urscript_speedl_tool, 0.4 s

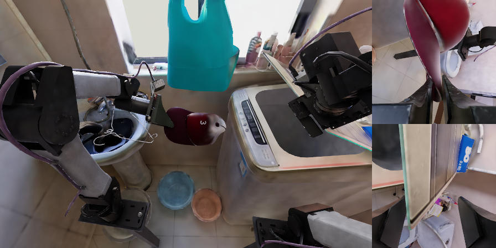R 370 300 277, 58 66 48, 75 -66 2, 75. L -71 410 391, 94 35 -2, 28 -77 -57, 12. Camera 1034, -3 73 69, 100 3 0

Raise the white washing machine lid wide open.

speedl(in_tool([0.010, 0.042, -0.019, 0.08, 0.17, 0.04]), a=5) # right
rq_move(79) # right
speedl(in_tool([0.000, 0.000, 0.000, 0.00, 0.00, 0.00]), a=5) # left
rq_move(255) # left
